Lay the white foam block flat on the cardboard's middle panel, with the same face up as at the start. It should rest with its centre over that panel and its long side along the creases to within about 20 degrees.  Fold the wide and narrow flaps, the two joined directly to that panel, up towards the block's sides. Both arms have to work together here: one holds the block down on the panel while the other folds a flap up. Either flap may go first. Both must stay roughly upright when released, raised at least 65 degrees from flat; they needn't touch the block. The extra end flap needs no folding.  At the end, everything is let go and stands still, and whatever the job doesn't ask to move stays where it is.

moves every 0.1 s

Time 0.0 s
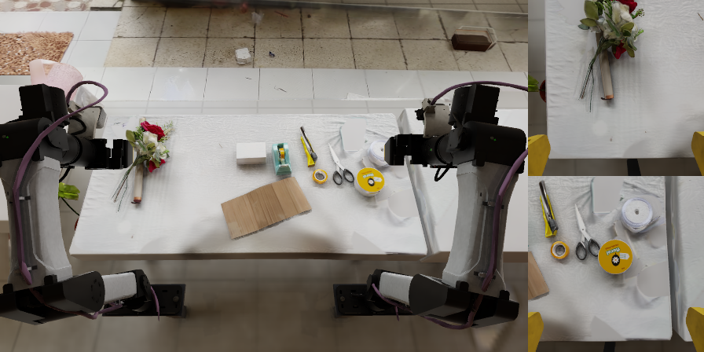C562 R586651344499588547600499503094 L410657343498591542600501503095

L511507508501506499500
L522515515501512499500
L539526528503522498500
L552531538506530496500
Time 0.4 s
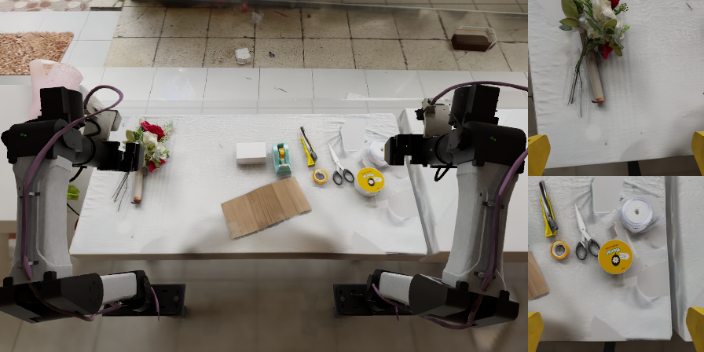C562 R586651344499588547600499503094 L417663346504592540600499490095

L560534547508536495500
L563535552509538494500
L566535555510540494495
L567535554511541494495
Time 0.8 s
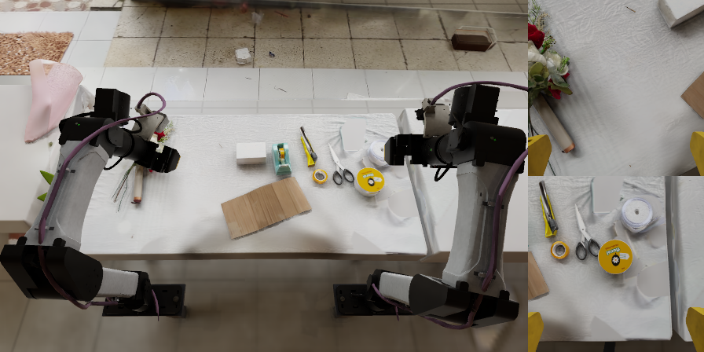C562 R586651344499588547600499503094 L436678358523590536589495455091

L569534553512541493495
L569534552512542492500
L570534551511542492500
L571531551512543492500
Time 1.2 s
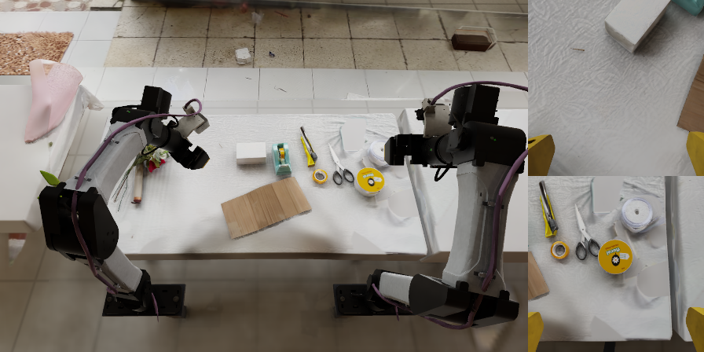C562 R586651344499588547600499503094 L456694372540588525565491425088

L571526550513544491500
L570526546513546490500
L564528538511542490500
L558532530508538491500
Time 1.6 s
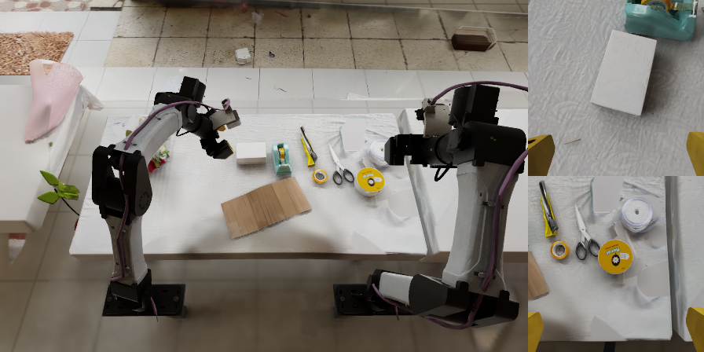C562 R586651344499588547600499503094 L476705388554583514530497405088

L545528515504530493500
L535522507502525494500
L521510497500517495500
L513502494499511495500
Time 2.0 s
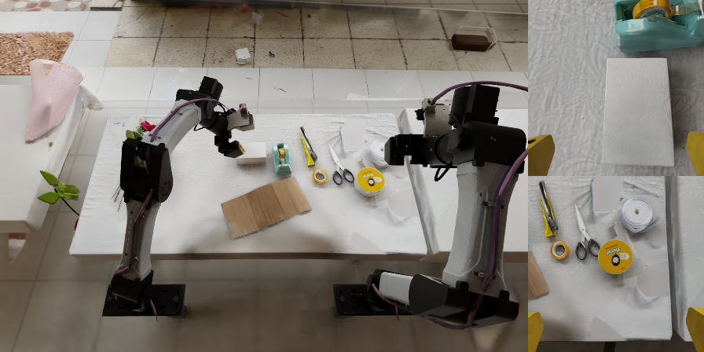C562 R586651344499588547600499503094 L485713393559581506509501400088

L508498491498507496500
L508498492498505496500
L507498493498504496500
L507499494497503496500
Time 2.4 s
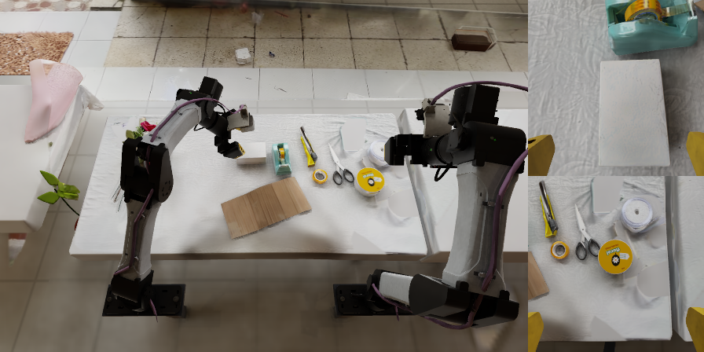C562 R586651344499588547600499503094 L486712392560580504506500400088

L506499495498503497500
L505500496498502498500
L503502497
L502503498
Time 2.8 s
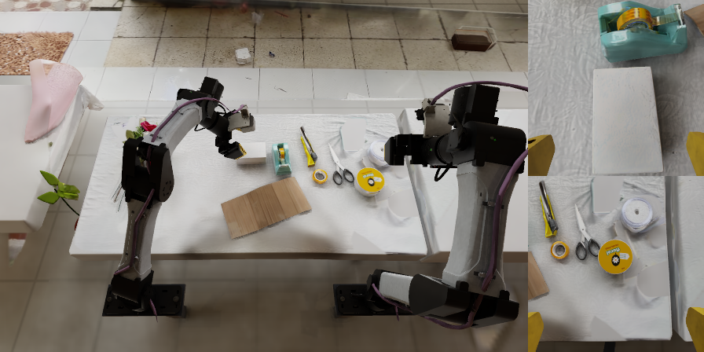C562 R586651344499588547600499503094 L487712391562579501504498400088

hold
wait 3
L504506500
L508511500
L515521500500498500500
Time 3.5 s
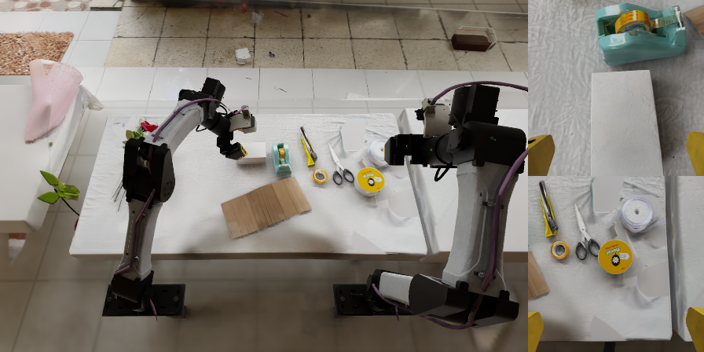C562 R586651344499588547600499503094 L489713391562578501503499400088

L518531499
L514535500499497501500
L508534503500497501500
L501529506501497501500
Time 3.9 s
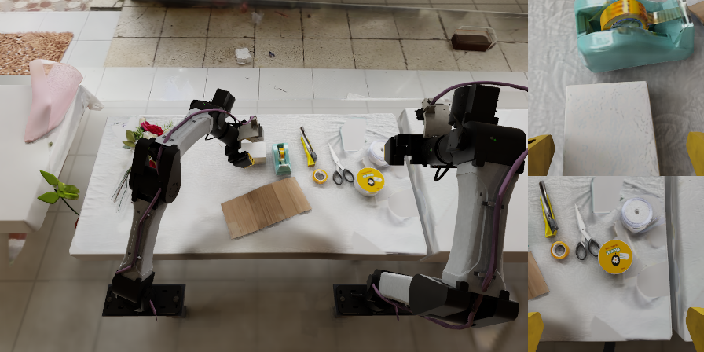C562 R586651344499588547600499503094 L494722388562578499502496400088

L498525507502497501500
L497517507502497501495
L496511505502497501495
L496507505501497501492
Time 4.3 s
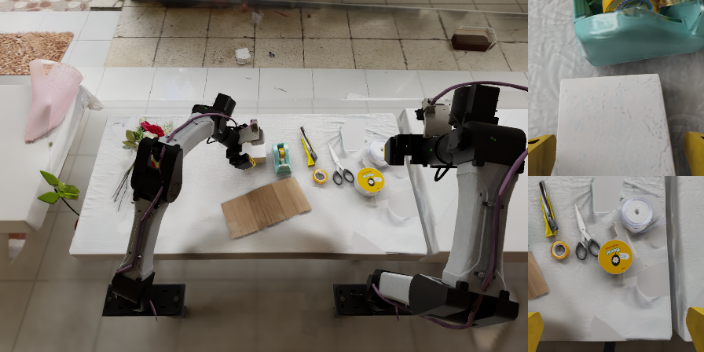C562 R586651344499588547600499503094 L494726389563578500503497400083

L496505504501497501492
L496504503501497501492
L496504503500497502492
L496503502500498502492
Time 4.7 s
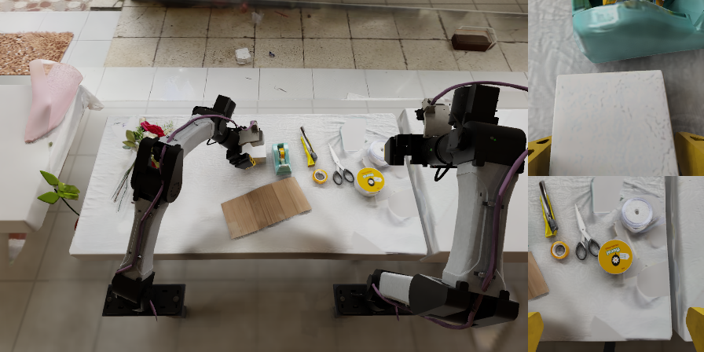C562 R586651344499588547600499503094 L494728389563578500504497400070

L496500504501498502492
L497499503501499501492
L498499502501499501492
L499499501501500500492
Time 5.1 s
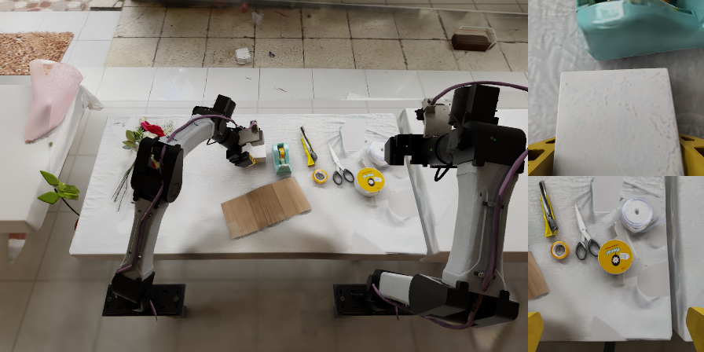C562 R586651344499588547600499503094 L494728390562579501505498400061

L499499501501500500492
L499499500500500500492
L500499499500500500492
L500499499500500500495
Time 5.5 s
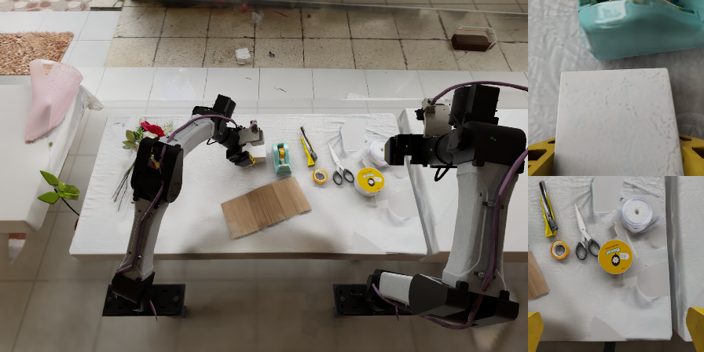C562 R586651344499588547600499503094 L494728390562579502505498400059

L500499499500500500506
hold
L500498499
L500498500
L500497500
L500497500
L500497500
L500497500
L500498500
L500498500
L500497500
L500497500
L500498500
L500498500
L500498500
L500498500
L500498500
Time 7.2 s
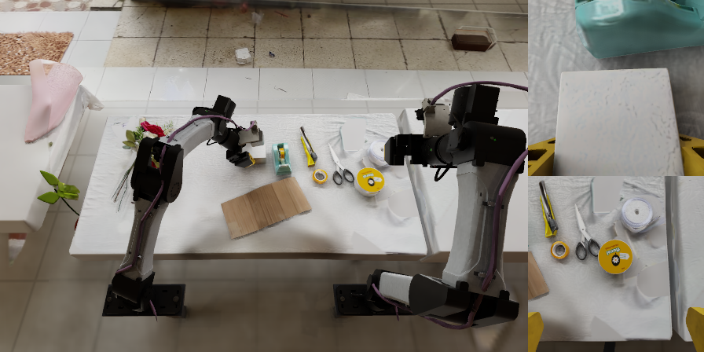C562 R586651344499588547600499503094 L494728389562579501505498400059

L500498501
L500498501
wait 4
L501489501
L501479501
L501461499
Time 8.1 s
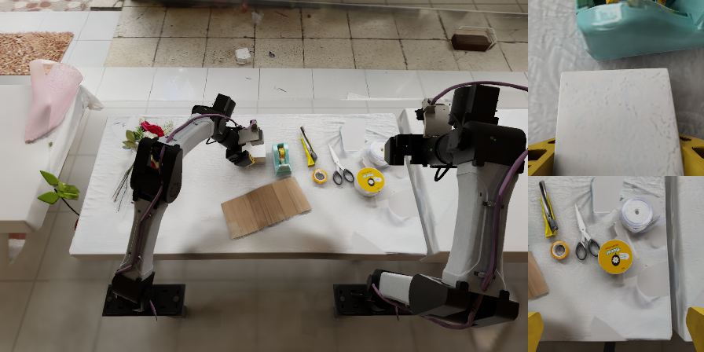C562 R586651344499588547600499503094 L493726389561579501505497400059

L502446497
L503452490501488499500
L504466484500476500500
R492507502499497501490 L507486476499465500500
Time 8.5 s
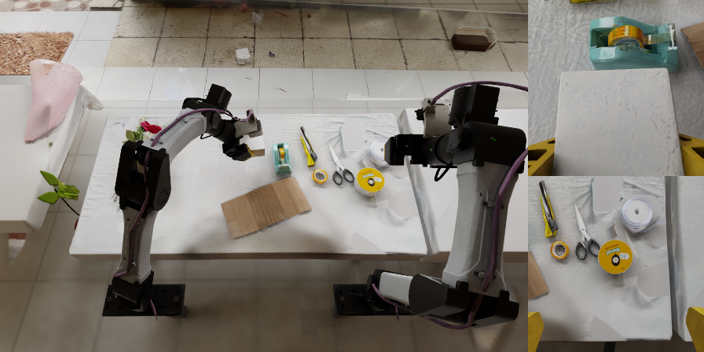C562 R586651344499589546600499503092 L492711384560580509518498402059

R483515504499494502490 L514495481501459499500
R470527507498490503476 L516499487503454498500
R460532510498487505482 L514497493506450497500
R453532512499485506471 L511493496507448497500
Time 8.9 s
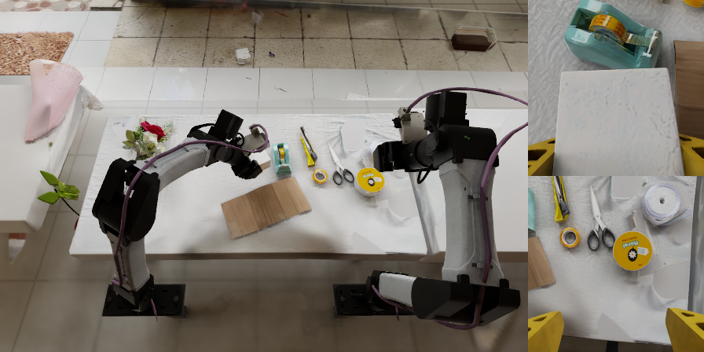C562 R577662345492592540599503515063 L495712371549583529554498416059

R451532515500484507480 L509491496508447497500
R450533517501484508470 L507492494508446497500
R450536518500484508480 L504495490507445497500
R451536519499484508470 L501498484506444497500
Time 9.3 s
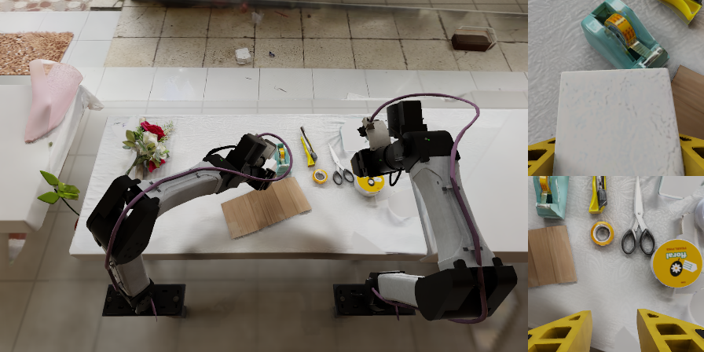C562 R563675349480592534594509532024 L500709364530581550585501447059

R452534518499483509481 L498500480506444498500
R453532518499484509486 L495503475505444499500
R454531516500485508500 L495503474505443500500
R452532515500484508500 L494508475504445502500
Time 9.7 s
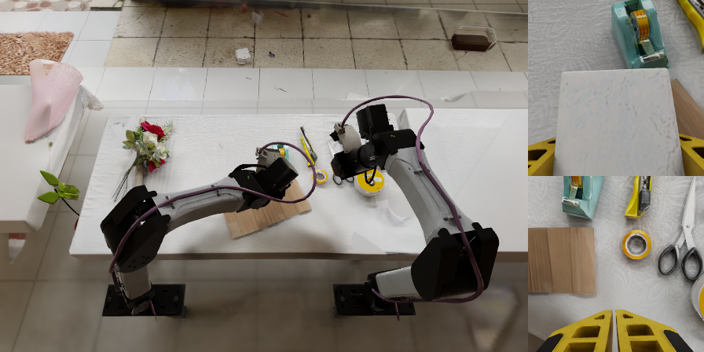C562 R550687354469592526588516545002 L505706354506579561600498493059

R451533514499484508500 L489516471502447505500
R459527513500486507500 L482519473502454507500
R466521511500488506500 L479517476502462508500
R479509506501492505500 L477514484502474509500
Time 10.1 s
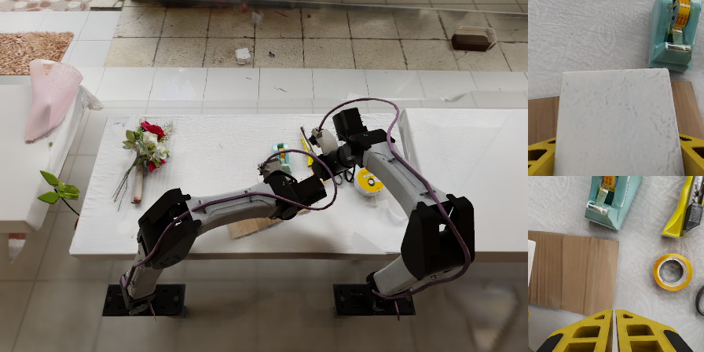C562 R539697358462591520581522555001 L506708346483579558594496533059

R487502503501495504500 L480511492502484509500
R493498501501497503500 L484510497502491509500
R495498500500497502500 L489511500502496509500
R495499499 L492511501502498508500
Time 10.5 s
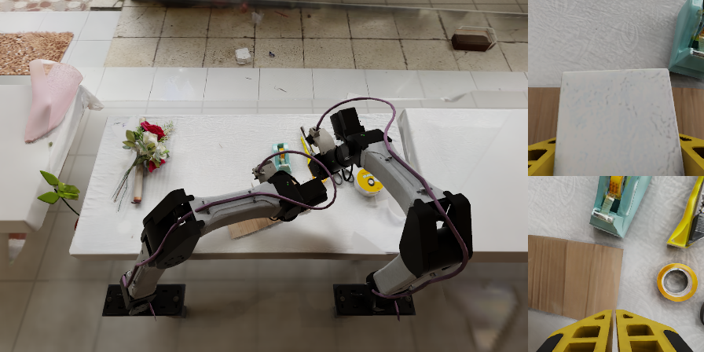C562 R537697359460590520579522557001 L503707345476579557590497542059

R496499498 L494512502502499508500
R496499499 L495511501501500507500
R497499499 L497506500501500505500
R498499500
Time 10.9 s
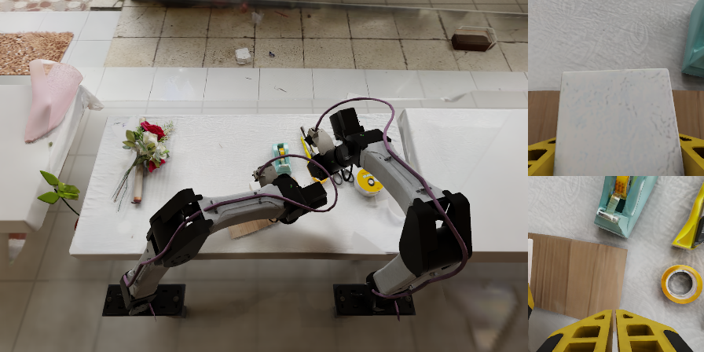C562 R537697358459589519578523558001 L501710345471576557590502543059

hold
R500498500
hold
hold
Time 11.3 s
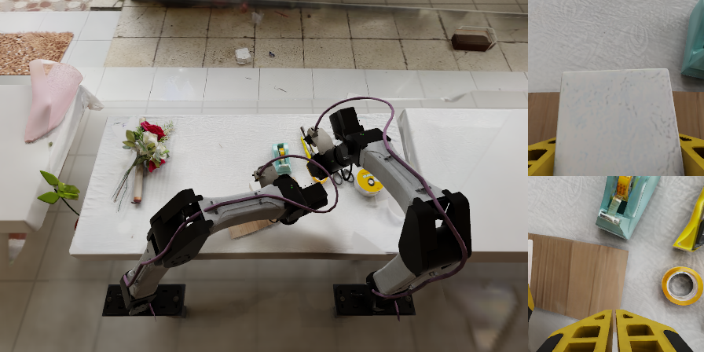C562 R536697359459589519578523559001 L501710345470576558590502543059

hold
hold
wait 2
L503508500
L505516500
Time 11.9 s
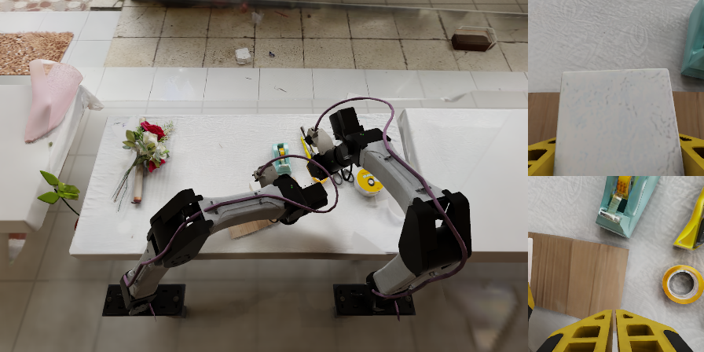C562 R536697358459589519578524558001 L501710345470576558590503543059

L508529499
L510538499
L508539499
L504536499
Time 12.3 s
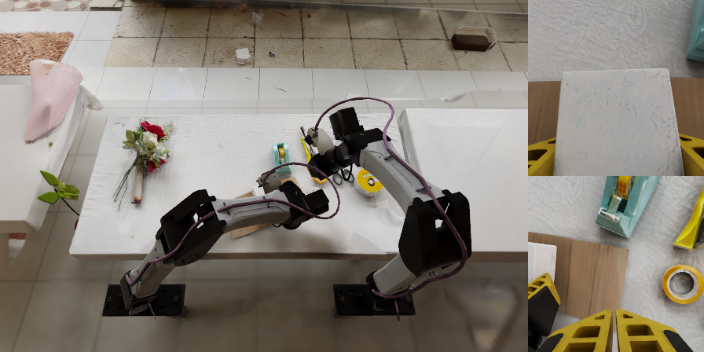C562 R536697358459589519578524558001 L503720345469576558590504543059

L502528500
L502522500
L502516500500499498526
L501512500500499499526
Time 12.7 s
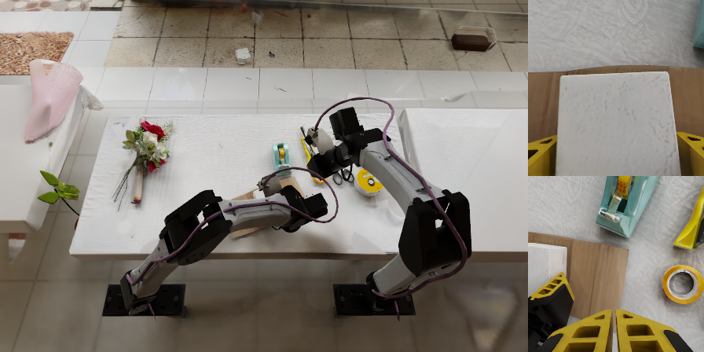C562 R536697358459589519578524558001 L504724345470576558590503543076

L500509499500499499516
L500507499
L500506499
L500506499
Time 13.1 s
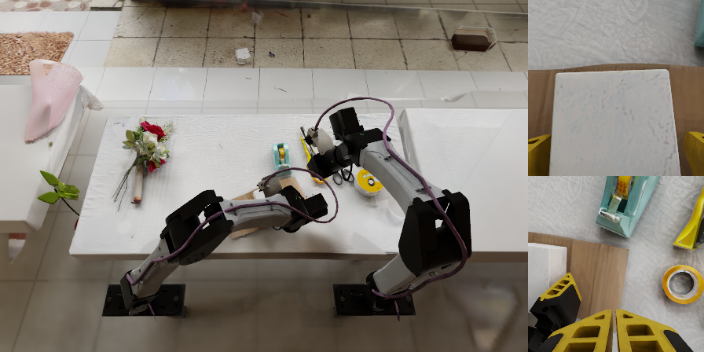C562 R536697358459589519578524558001 L504725345470576558590502544084

L500499498
L500491496
L501478494
L502465493
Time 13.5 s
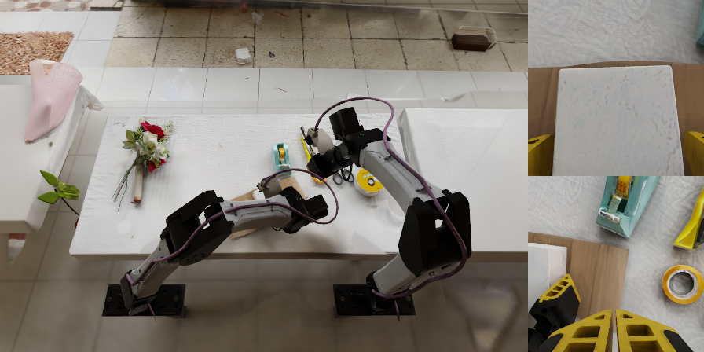C562 R536697358459589519578524558001 L504724344469576558590503544084

L503459494
L502458495
L498466495
L497474497
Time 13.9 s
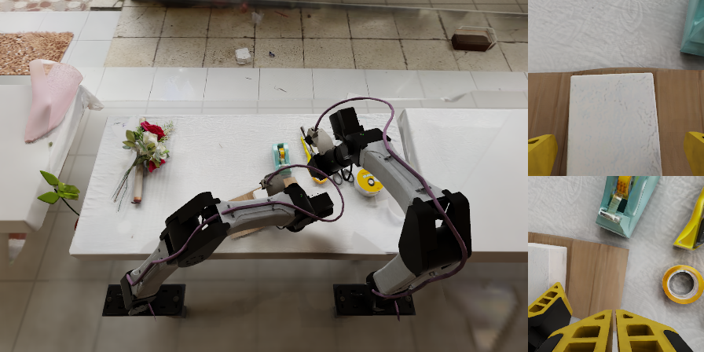C562 R536697358459589519578524558001 L505718343469576557590504544084

L497479497
L499481498
L500482499
L501482499
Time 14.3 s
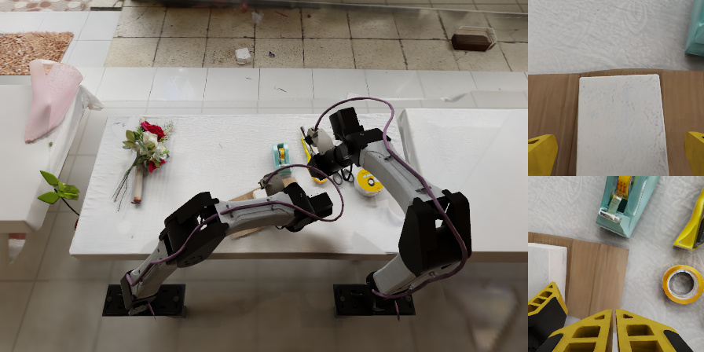C562 R536697358459589519578524558001 L504717342468576557590505544084

L502483500501500497500
L502488500
L501495499
L499502499
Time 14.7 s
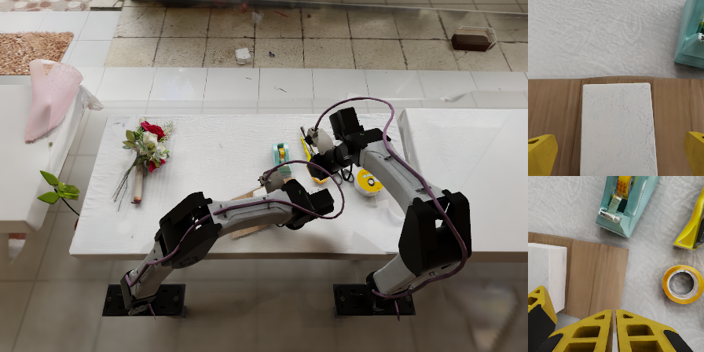C562 R536697358459589519578524558001 L505712343470576558590502544084

L499504499
L500504500
L499504500
L500503500
L500503500
L500503500
L500503500
L500503500
L500503500
L500503500
L500503500
L499503500
L500503500
L500503500
L500502500
L491503498497501496492
L483503496495502492492
R492502494 L469500492491504482478
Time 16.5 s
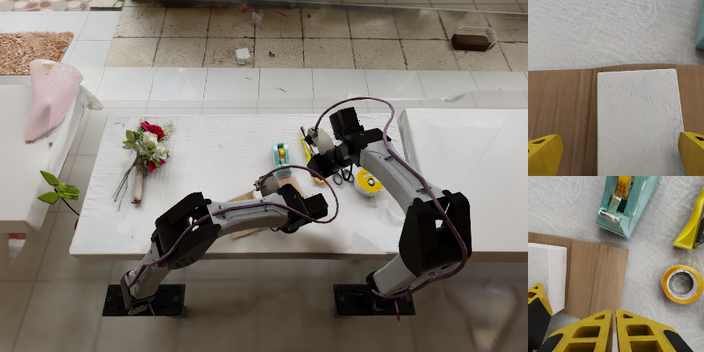C562 R536697358459589519578523558001 L500717339470579554590505543073

R483504489 L465489494490505471482
R468509477 L462485496488506463470
R459515469 L467488496487507459479
R450520463 L471500494488509461486
